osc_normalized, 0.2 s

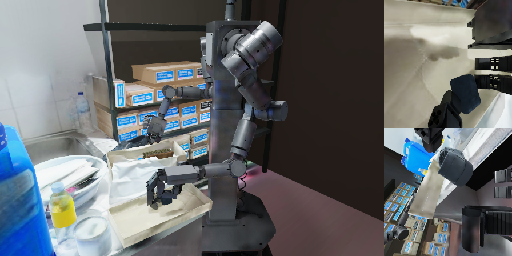R 399 -155 44, 22 98 0, 14 -3 99, 113, tips -60 -33 151, -97 -161 147, -73 -182 144, -6 -90 64. L 279 399 21, 13 -5 -99, 81 58 8, 38, tips -57 85 126, -61 127 121, -39 155 127, -11 105 32. Base. Camera 221 1184 581, -5 -94 -34, -100 5 0

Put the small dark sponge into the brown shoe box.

[0.000, 0.000, 0.000, 0.000, 0.000, 0.000, -0.83, 0.000, 0.000, 0.000, 0.000, 0.000, 0.000, 0.000, 0.000, 0.000, 0.000, 0.000, 0.000, 0.022, 0.013, 0.001, 0.003, -0.009, 0.000, 0.53, 0.000, 0.017, -0.017, 0.004, -0.011, -0.006, 0.022, -0.053, -0.016, 0.000, 0.000, 0.000, 0.000, 0.000, 0.000]
